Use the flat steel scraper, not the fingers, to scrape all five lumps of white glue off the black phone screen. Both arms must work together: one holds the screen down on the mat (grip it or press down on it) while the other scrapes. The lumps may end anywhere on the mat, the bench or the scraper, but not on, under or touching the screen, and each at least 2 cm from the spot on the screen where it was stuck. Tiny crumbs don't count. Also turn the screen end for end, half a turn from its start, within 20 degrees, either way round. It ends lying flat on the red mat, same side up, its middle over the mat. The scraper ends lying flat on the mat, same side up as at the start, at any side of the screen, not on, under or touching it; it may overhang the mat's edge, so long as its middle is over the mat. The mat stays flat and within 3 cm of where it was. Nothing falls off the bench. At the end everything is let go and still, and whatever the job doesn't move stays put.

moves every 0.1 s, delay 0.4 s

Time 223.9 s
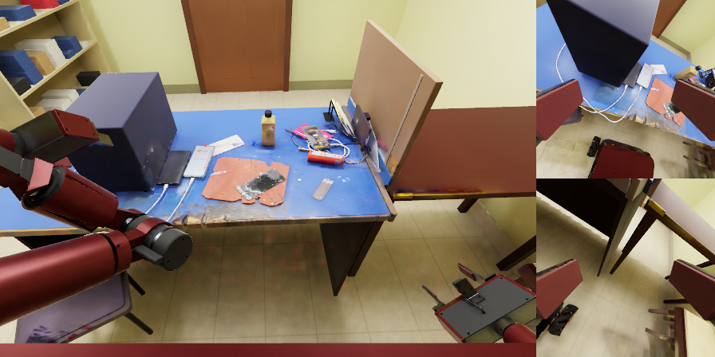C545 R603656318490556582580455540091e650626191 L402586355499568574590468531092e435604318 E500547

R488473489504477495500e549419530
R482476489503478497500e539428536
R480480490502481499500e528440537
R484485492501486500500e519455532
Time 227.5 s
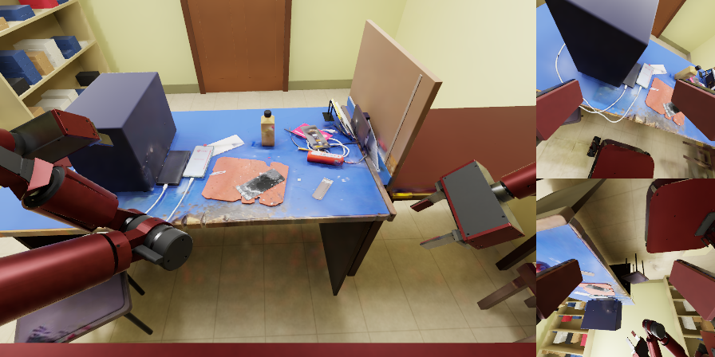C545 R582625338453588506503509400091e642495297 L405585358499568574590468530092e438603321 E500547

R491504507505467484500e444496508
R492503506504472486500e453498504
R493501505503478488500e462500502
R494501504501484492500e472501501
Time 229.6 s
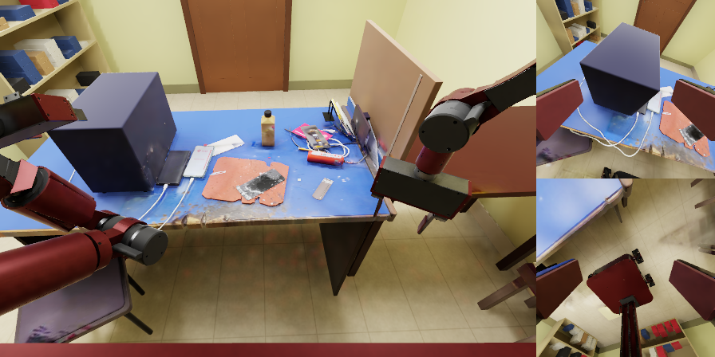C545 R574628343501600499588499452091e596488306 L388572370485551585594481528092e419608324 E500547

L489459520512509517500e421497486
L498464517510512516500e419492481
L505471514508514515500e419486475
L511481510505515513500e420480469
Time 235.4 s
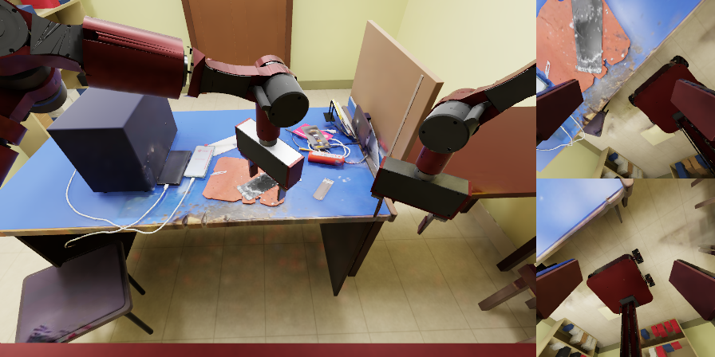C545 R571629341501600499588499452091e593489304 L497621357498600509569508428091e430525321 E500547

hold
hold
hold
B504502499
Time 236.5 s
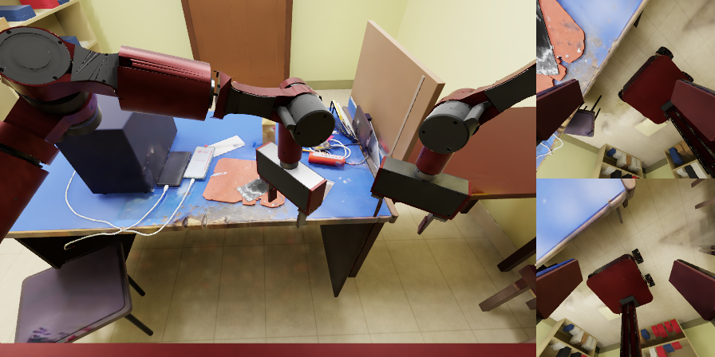C546 R573626338501600499587499451091e594485301 L508623345500600500565500424091e437528321 E500547

B517510496
B516510496
B516509496
B516509496
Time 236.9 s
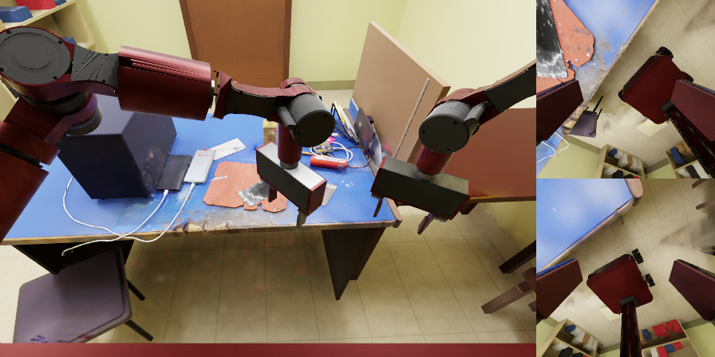C546 R574629342501600499586499449091e594488304 L509626349500600500564500423091e438531327 E500547

B517509496
B517510497
B517510497
B517510496
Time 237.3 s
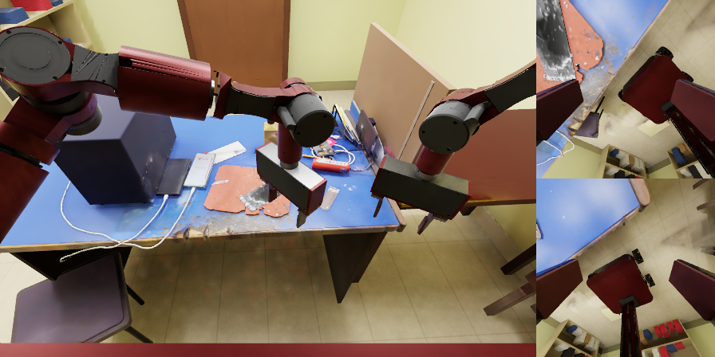C546 R575628336501600499587499451091e596488298 L510625342500600500565500424091e439531318 E500547

B517510496
B517510496
B517510496
B517510496
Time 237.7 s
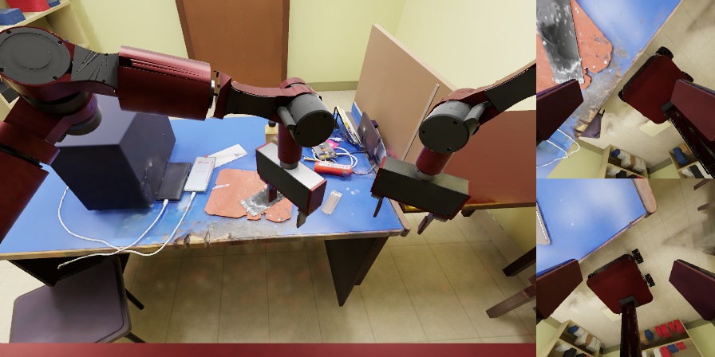C546 R574630337501600499588499452091e596490301 L509627343500600500566500425091e439532318 E500547

B517510496
B517510496
B517510496
B516510496
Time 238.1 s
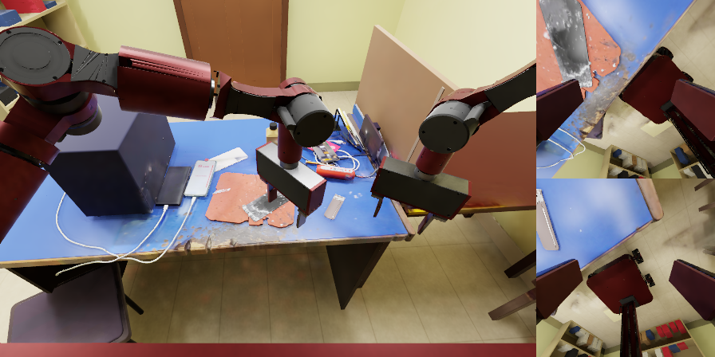C546 R575627339501600499587499451091e596487301 L510624345500600500565500424091e439529321 E500547

B516509496
B516509497
B517509497
B517510496
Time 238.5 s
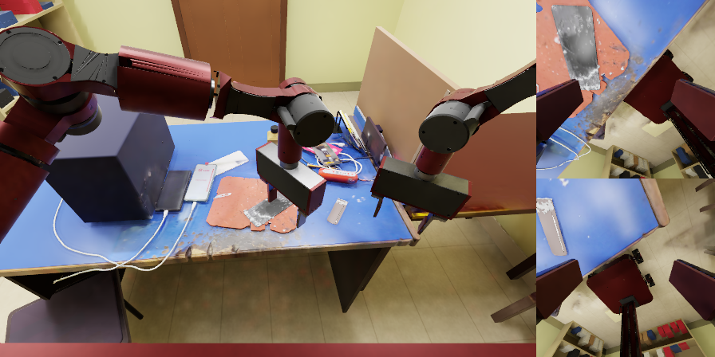C546 R573627337501600499586499450091e593486300 L508624344500600500564500423091e437529321 E500547

B517510496
B517510496
B517510496
B517510496
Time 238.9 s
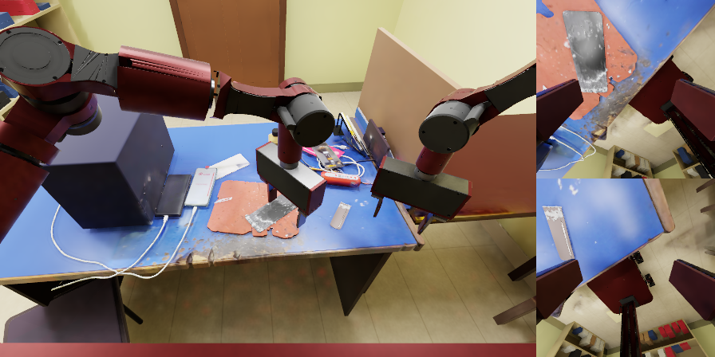C546 R574628341501600499587499451091e595488304 L509626347500600500565500424091e438531323 E500547

B517510496
B517510496
B517510496
B516510496
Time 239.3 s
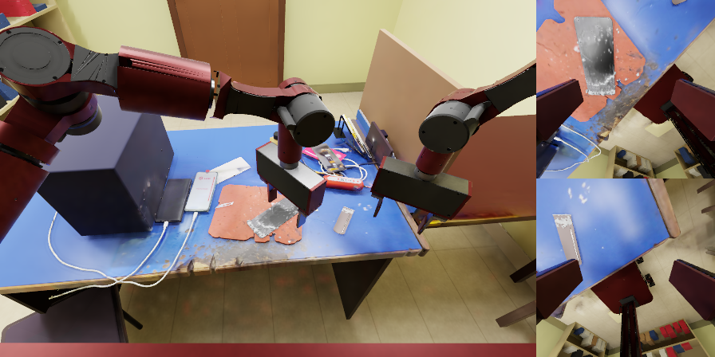C545 R575626339501600499587499450091e596485301 L510623345500600500565500424091e439528321 E500547

B516510496
B516510497
B517509497
B517509496
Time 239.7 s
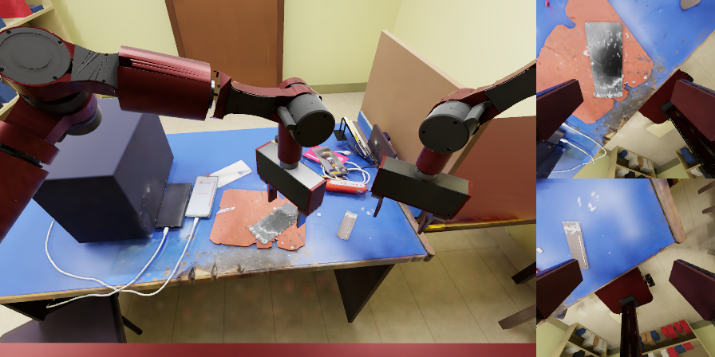C545 R574627338501600499587499451091e595487301 L509624344500600500565500424091e438529320 E500547

B513507497
B508505498
B504503499
hold
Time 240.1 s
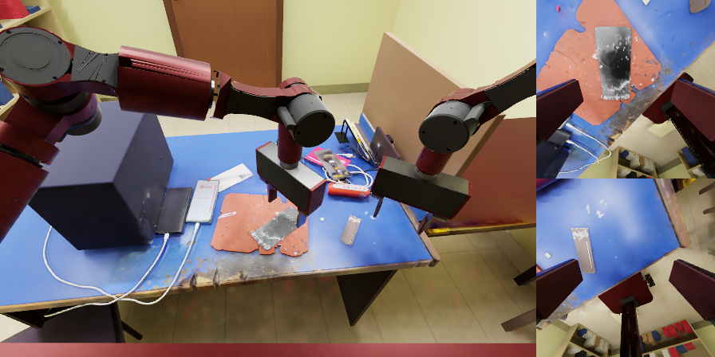C545 R571627336501600499587499451091e592487298 L506624341500600500566500425091e435529317 E500547

hold
hold
L502506503e505505500
L507520511499500501500e515517499
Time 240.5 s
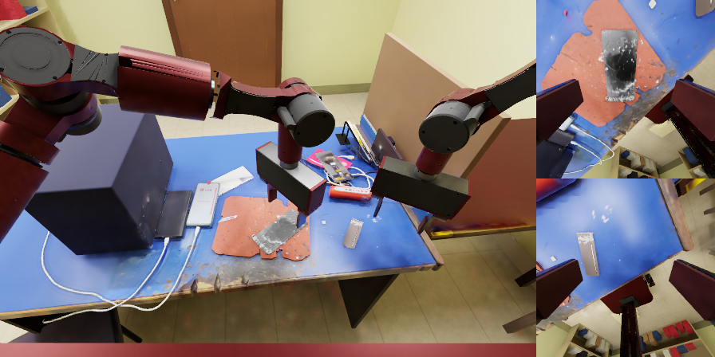C545 R574622342501600499588499452091e595482305 L509619347500600500566500425091e440526323 E500547

L513535518e527532497
L517544520e532540494
L517543519e533542491
L516535515e528536489
L511522508501500500500e518523492
L505509501e505507497
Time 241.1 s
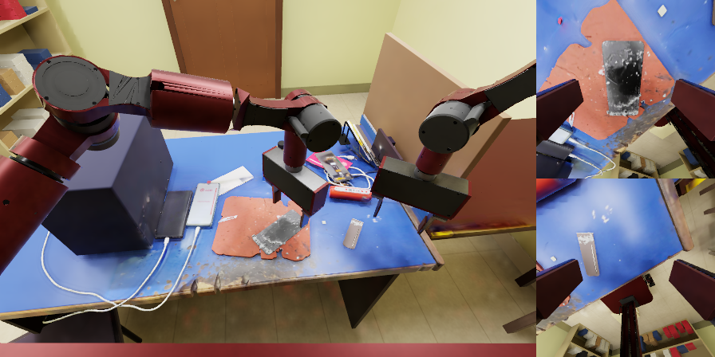C545 R574622342501600499588499452091e595482305 L513629354499600499566500425091e445533322 E500547

L501502499
hold
hold
hold
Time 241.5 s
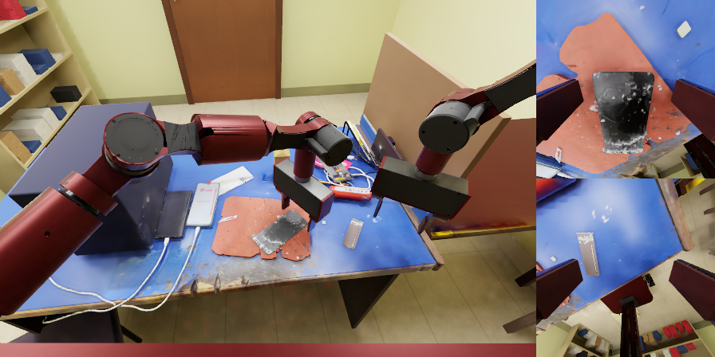C545 R574622342501600499588499452091e595482305 L519641358500600500565500424091e456546318 E500547

hold
L499501501500500499488
L498502502500500499488
L498502502
L499502501
L499501501
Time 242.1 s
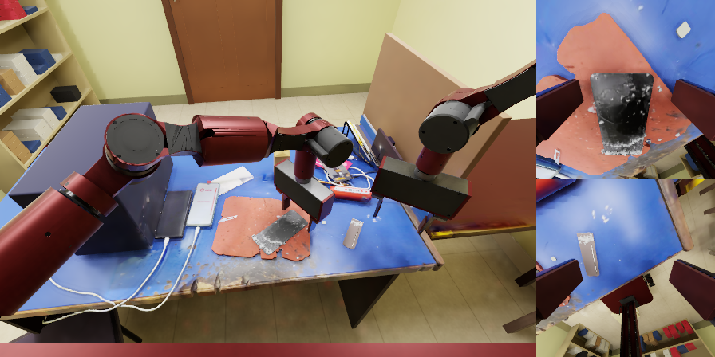C545 R574622342501600499588499452091e595482305 L519642358500600500566500424088e456546318 E500547

L499501502
L499502502
L499502501
L499502500
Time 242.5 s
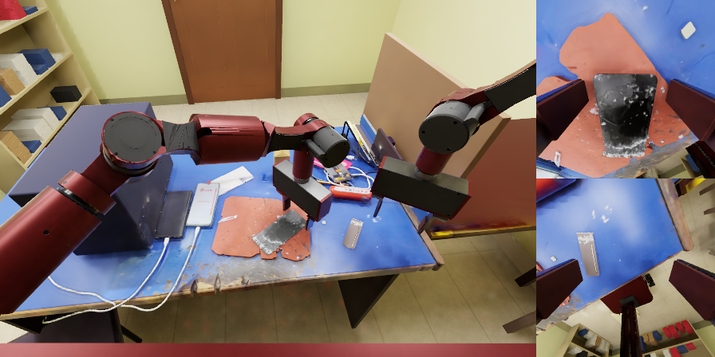C545 R574622342501600499588499452091e595482305 L518642359500600500566500425080e455546319 E500547

hold
L500502500
L500503500
L500503500
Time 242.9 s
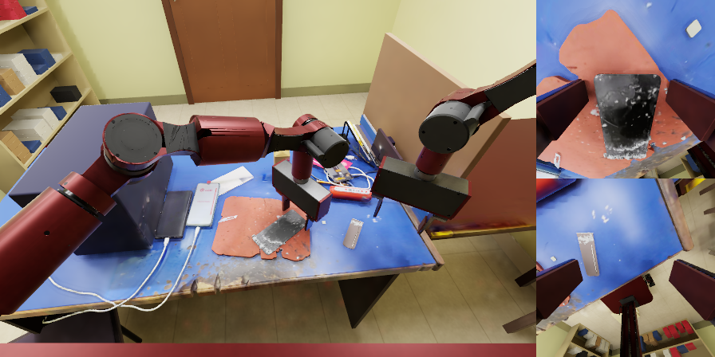C545 R574622342501600499588499452091e595482305 L518643360500600500566500425080e455547319 E500547

L500502500
hold
hold
hold
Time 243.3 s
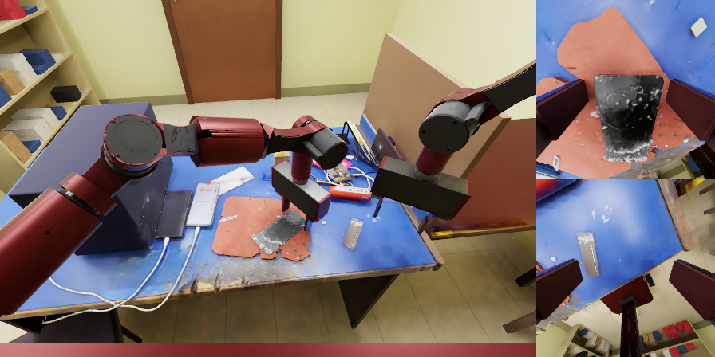C545 R574622342501600499588499452091e595482305 L518644360500600500566500425080e455547319 E500547

hold
L500500500499501500460
L500499500499501500460
L500499500500500500460
L500500500500500500460
L500494500500500500460
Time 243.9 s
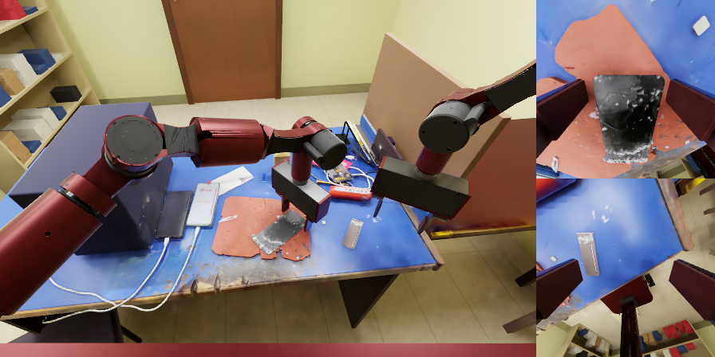C545 R574622342501600499588499452091e595482305 L517644360500600500566500424074e455547319 E500547

L500488500
L500491501
L500497501
hold
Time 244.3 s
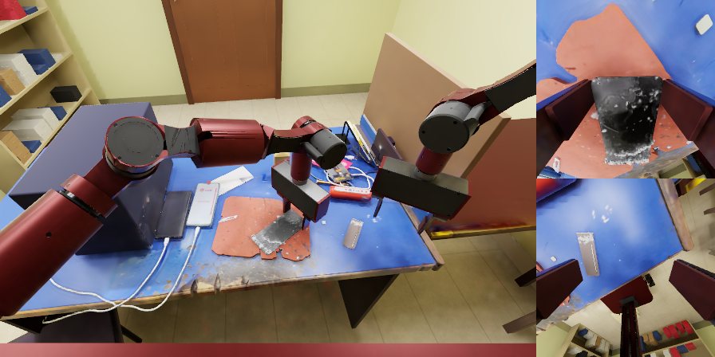C545 R574622342501600499588499452091e595482305 L517644360500600500565500424067e455548319 E500547

hold
hold
R500500500500500500464 L503499496500508500490
R500500500500500500464 L505500493500516500490
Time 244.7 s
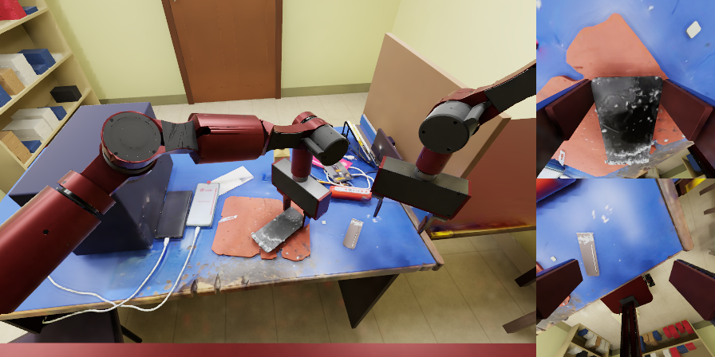C545 R574622342501600499588499452091e595482305 L517642360500600500565500424067e455546319 E500547

R500500500500500500487 L506500492500519500490
L505500492500519500490
L505500491500518500490
L504500490500518500490
L503499490500519500490
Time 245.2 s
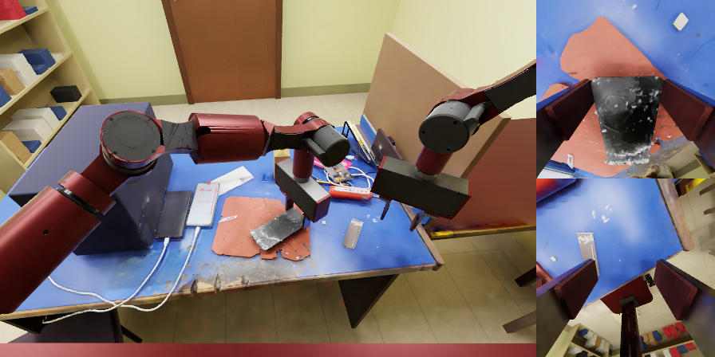C545 R574622342501600499588499452057e595482305 L519641358500600500550500413067e455546319 E500547

L502499491500519500490
L501500491500519500490
L501500490500519500490
L500499491500518500490
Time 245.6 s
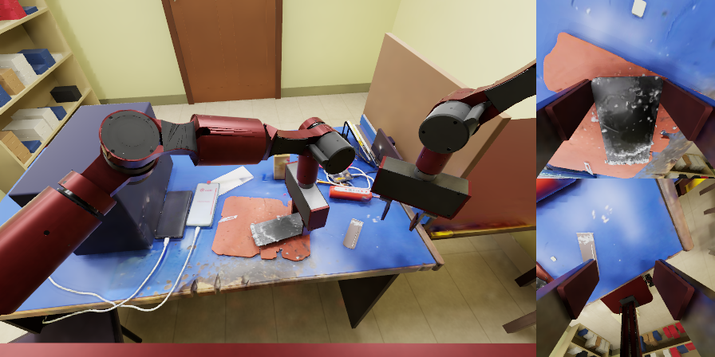C545 R574622342501600499588499452056e595482305 L521641353500600499523499403067e454545319 E500547

L500499491500518500490
L499500491500519500490
R500501500 L498500491500519500490
R498502501 L497499491500518500490
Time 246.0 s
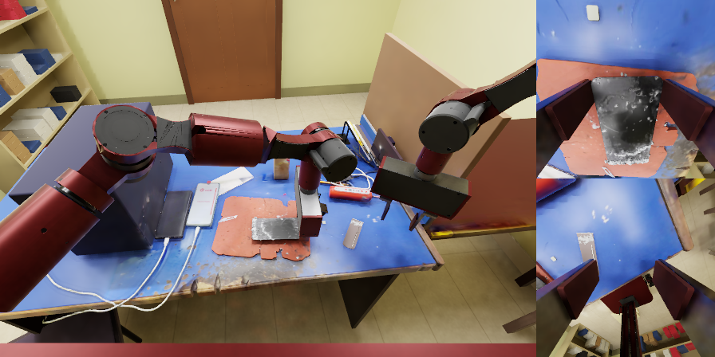C545 R574622342501600499588499452056e595482305 L521641349500600499494499400067e453544320 E500547

R496502502 L497499491500518500490
R496503502 L496500492500519500490
R496503502 L495500492500519500490
R494505503 L494500492500518500490
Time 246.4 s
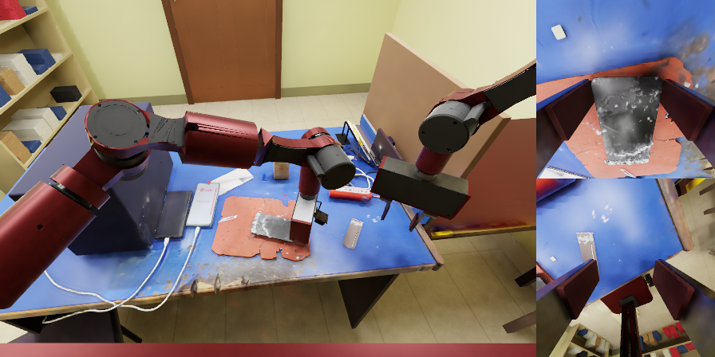C545 R574622342501600499588499452056e595482305 L520641345499600499466499406067e451543321 E500547

R493506504 L494500492500518500490
R493507503 L494499493500519500490
R493507503 L493499494500519499490
R493507503 L493500494500518499490
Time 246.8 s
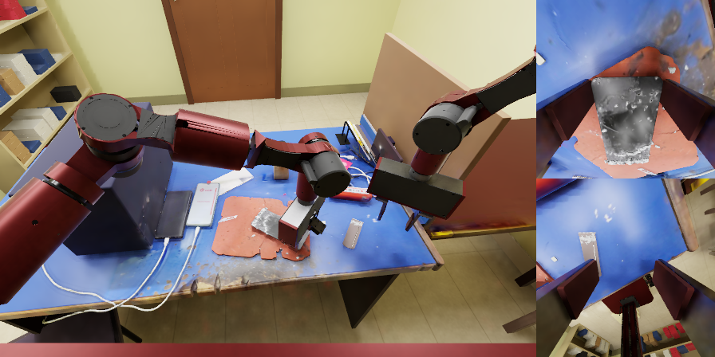C545 R572624343501600499588499452056e593483306 L518641341499600499441499419067e447542323 E500547

R493508503 L492500495501518500490
R493508503 L491500495500519500490
R493508504 L491499496500519500490
R494508504 L491499497500518500490
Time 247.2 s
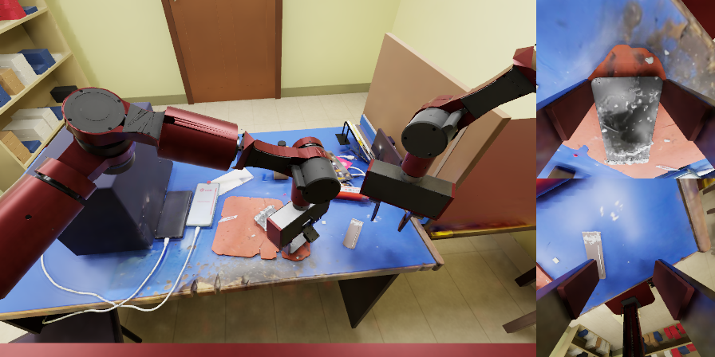C545 R569626344501600499588499452056e591486308 L515641338500600499423499437067e444541324 E500547

R494508503 L491500497500518500490
R494508503 L491500498500518500490
R494508503 L490500498500519500490
R494507503 L490500499500519500490
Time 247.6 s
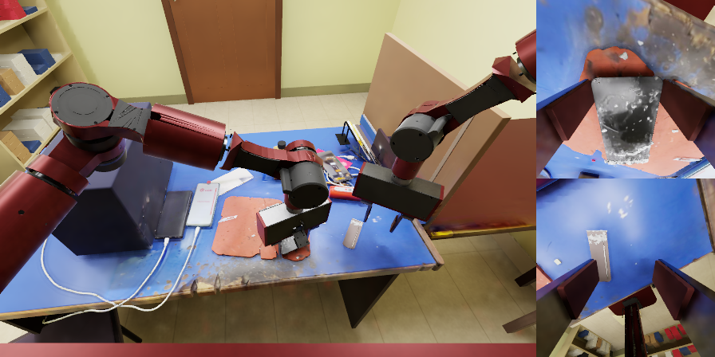C545 R566630346501600499588499452056e588489311 L512641336500600500406499465067e439541326 E500547

R494507503 L490500500500518500490
R494508502 L490500501500518500490
R494508502 L490500501500518500490
R494508503 L490500502500518500490
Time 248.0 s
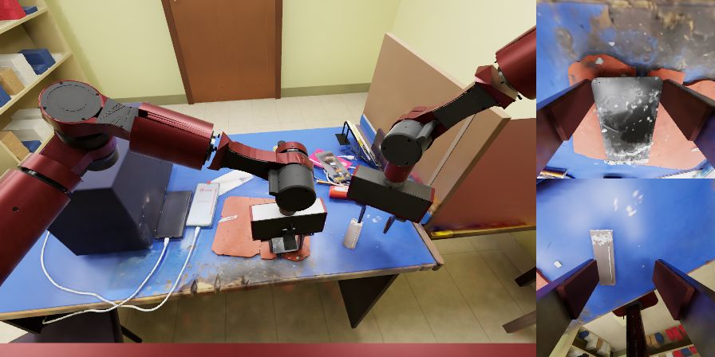C545 R564633347501600499588499452056e586491313 L508641335499600500401499489067e435541328 E500547

R494508503501499500500 L490499502500518500490
R495508503 L490500503500518500490
R495507502 L491500504500517499490
R497505501 L494500503500510500490
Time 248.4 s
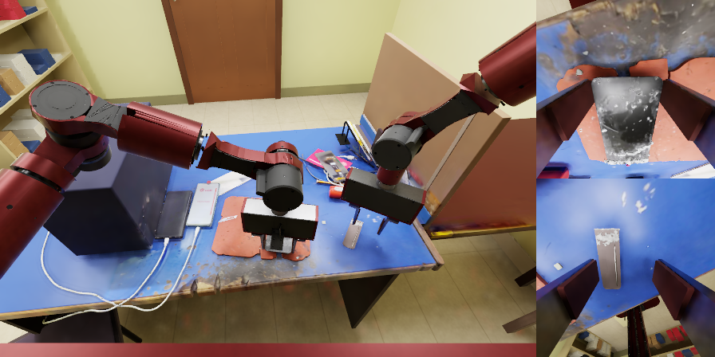C545 R561636348501600499588499452056e583494314 L504641336499600500402499517067e431542330 E500547

R497504501 L495500503500509500490
R497505502 L495501503500513500490
R497505502 L494501503500512500490
R497504501 L495501503500510500490
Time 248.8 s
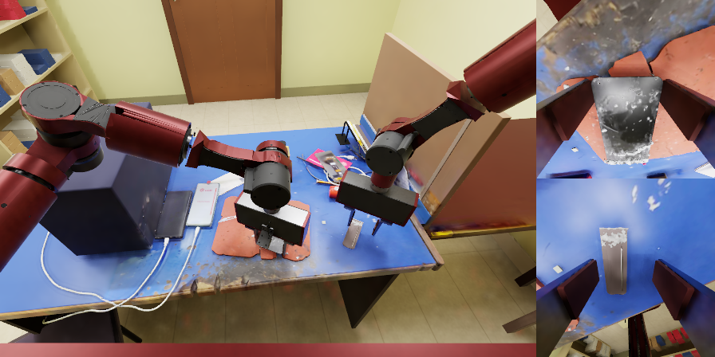C545 R559639349501600500588499453056e581496316 L500641337500600500409500541067e426543331 E500547

R497503501 L496501504500509500490
R498503501 L496501503500509500490
R499502501 L497501503500508500490
R499502501 L498501502500505500490
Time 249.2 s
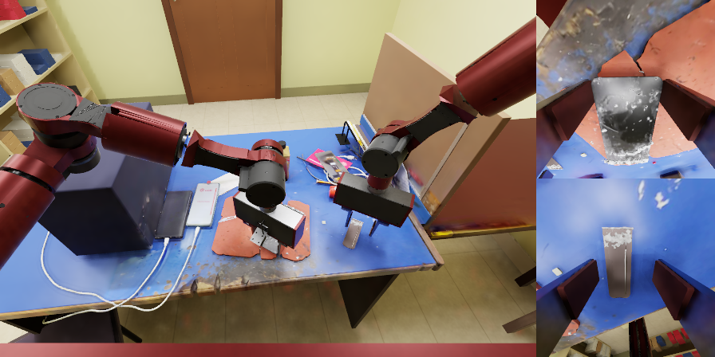C545 R558641350501600500588499453056e579498317 L497641338499600500418500558067e424544332 E500547

R499502501 L498501502500505500490
R499501501 L498501502500506500490
R499501501 L498502502500505500490
L498502502500504500490
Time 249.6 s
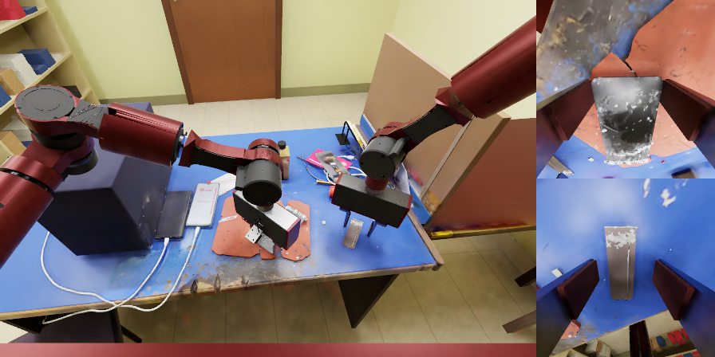C545 R557641350501600500588499453056e579499317 L496642339499600500425500566067e423544332 E500547

R499501500 L498501502500504500490
R499502500 L498501502500504500490
L498501502500504500490
L499501502500504500490
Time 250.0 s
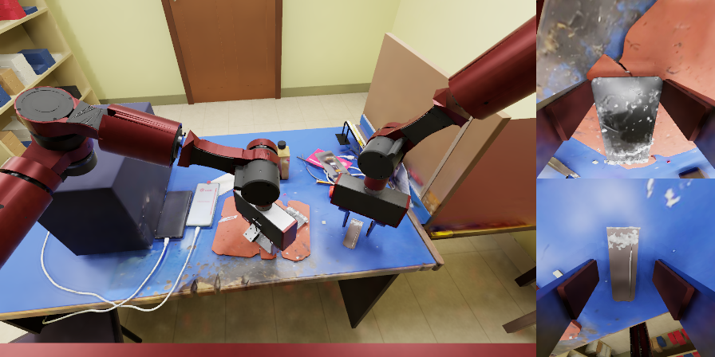C545 R557642350501600500588499453056e578499317 L496642339499600500430500572067e422545332 E500547

R499501501
L499501501
L499502501
L500502500
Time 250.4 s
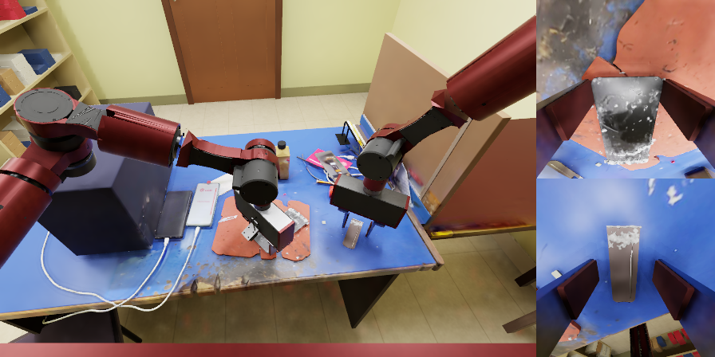C545 R556642350501600500588499453056e578500318 L495643340499600499435500576067e421546332 E500547

L500502500
R500501501 L500502501
R499501500 L500502500
hold
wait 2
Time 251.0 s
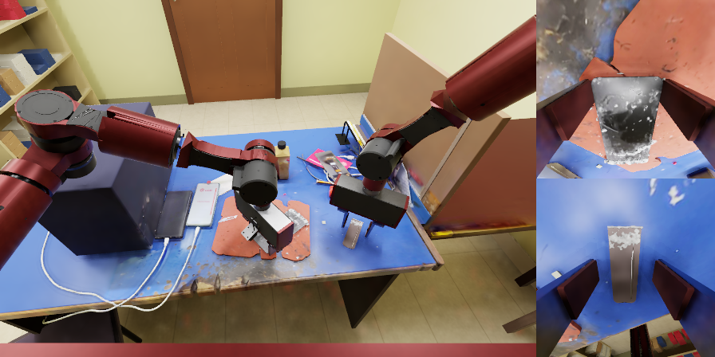C545 R556643351501600500588499453056e578500318 L495643340500600499436500577067e421546333 E500547

hold
R500501500499500501491
R500502500499500501491
R500503500
R500503500
R500502501
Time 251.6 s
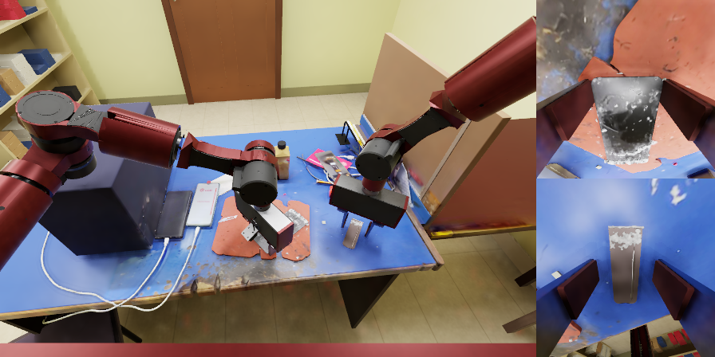C545 R556643351500600499588500453050e578500318 L495644340500600499436500577067e421547333 E500547

R500502501
R500502500
R500503500
R499503500
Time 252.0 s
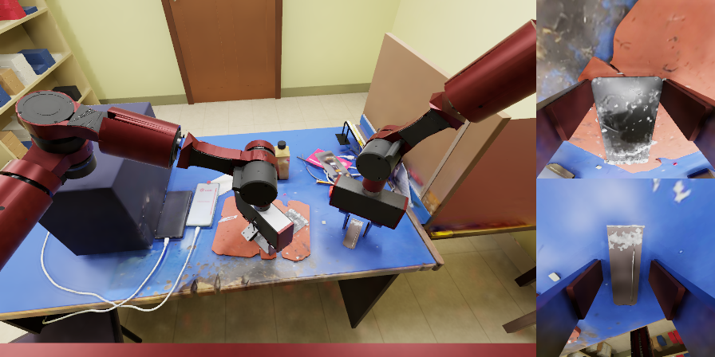C545 R556644351500600499588500453048e579501319 L495644340500600499436500577067e421547333 E500547

R499502500
R500502500
R500503500
hold
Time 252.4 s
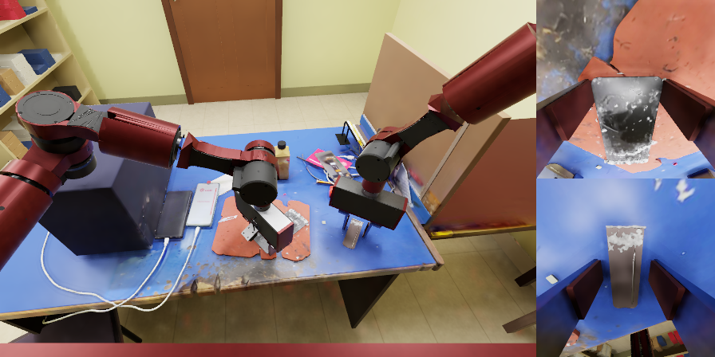C545 R556645351500600499588500453048e578502319 L495644340500600499436500577067e421547333 E500547

hold
hold
hold
hold
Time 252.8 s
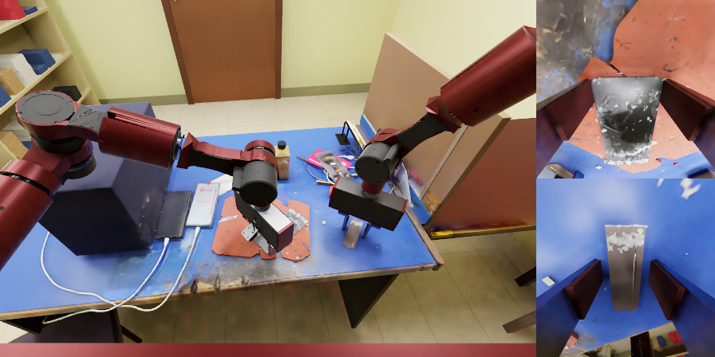C545 R556646351500600499588500453047e578503320 L495644340500600499436500577067e421547333 E500547

R500499500500500500460
R500499500500500500460
R500499500500500500469
R500499500500500500469
R500494500500500500469
R500488500
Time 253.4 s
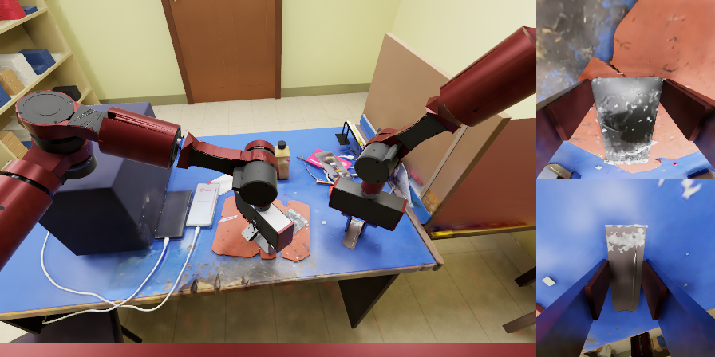C545 R556646351500600499588500453031e578503320 L495644340500600499436500577067e421547333 E500547

R500485500
R500485500
R500485501
R500486501
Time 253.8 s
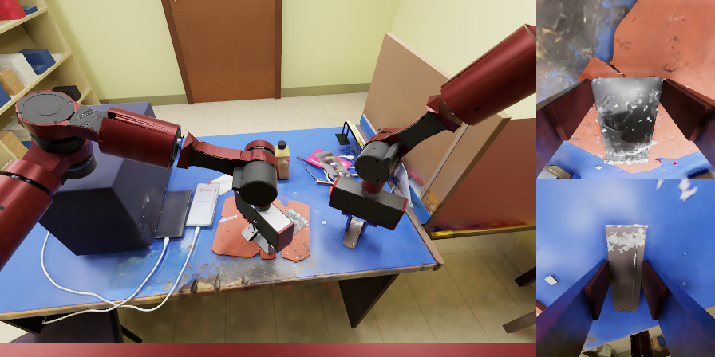C545 R556644351500600499588500452031e579501319 L495644340500600499436500577067e421547333 E500547

R500488500
R500493500
R500498500
hold
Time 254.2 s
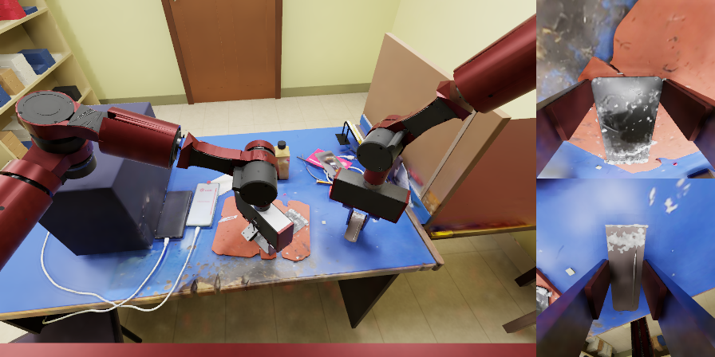C545 R556638352500600499588500452031e580498317 L495644340500600499436500577067e421547333 E500547

hold
R498500501499501500490e500502501
R493502504498502500490e497507504
R485504508496504501490e494513508
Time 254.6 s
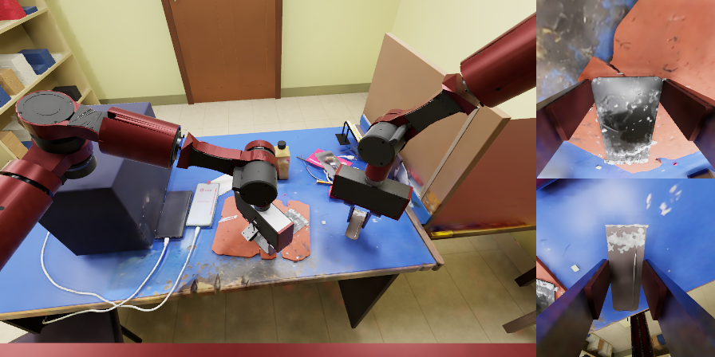C545 R556636352500600499588500452031e581497316 L495644340500600499436500577067e421547333 E500547

R477505509493506502490e491519511
R468505508491507503490e488524513
R460504505489506505490e487528513
R454502501487505508490e486530513
R450498499486505510490e486531511
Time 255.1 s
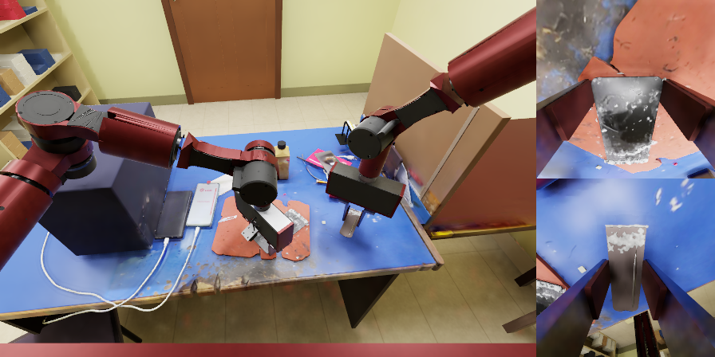C545 R550637354499600493585498447031e579501319 L495644340500600499436500577067e421547333 E500547

R449494497487504510490e486530510
R452492495488502511490e488527508
R458490494490500511490e489523506
R468491495492500508490e492517504
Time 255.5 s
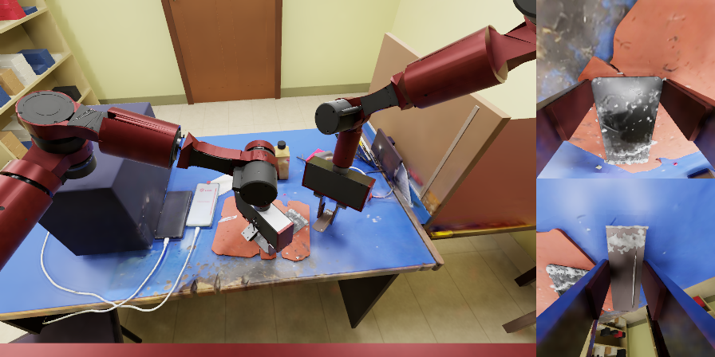C545 R531637355487596475581496441031e573513324 L495644340500600499436500577067e421547333 E500547

R481494497495500505490e495511502
R493498499e499503501
hold
hold
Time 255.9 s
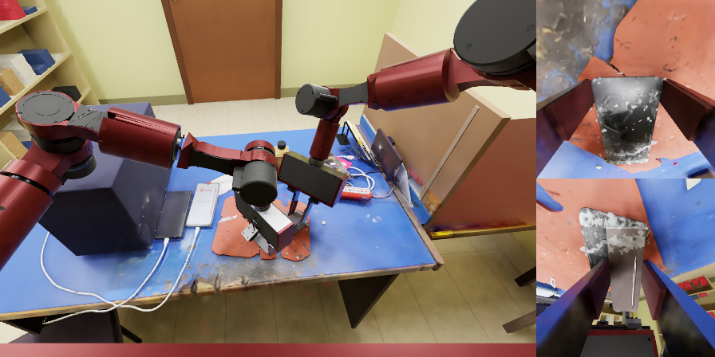C545 R515634354474589463580498440031e569522326 L495644340500600499436500577067e421547333 E500547

hold
hold
R496501500
R492503501
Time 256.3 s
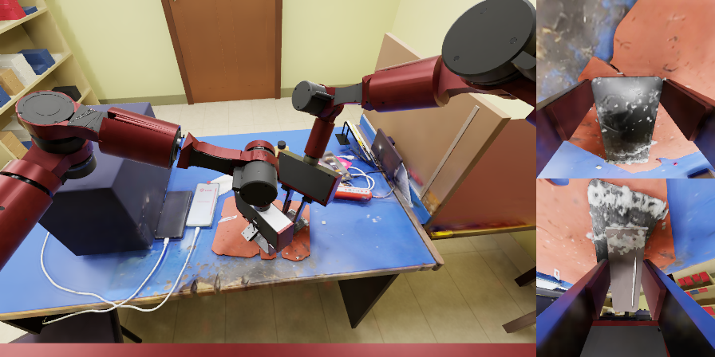C545 R512633353471587460580499440031e568524327 L495644340500600499436500577067e421547333 E500547

R490505498
R489506496
R489506495
R488506495
R488506495
R489505494
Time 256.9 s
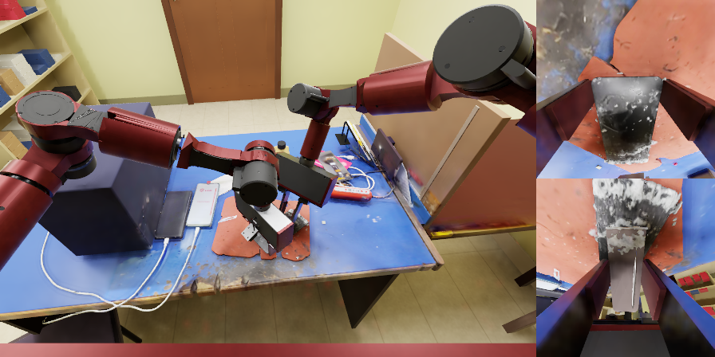C545 R508634352471587460580499440031e566526326 L495644340500600499436500577067e421547333 E500547

R489505494
R489505494
R493507496
R498508499
